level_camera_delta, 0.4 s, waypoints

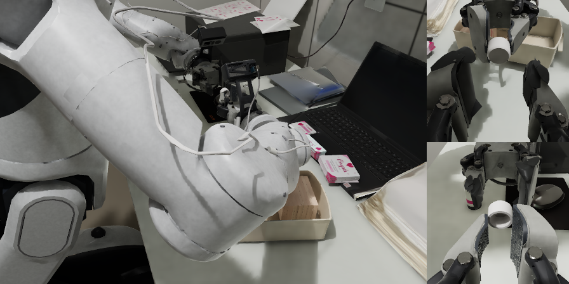R 33 381 732, -36 0 93, 93 0 36, 18. L 16 383 772, 36 0 -93, -93 0 -36, 38. Camera 551, 0 58 82, 100 0 0

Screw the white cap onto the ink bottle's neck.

R500500500500500500482 L507497485500500499499
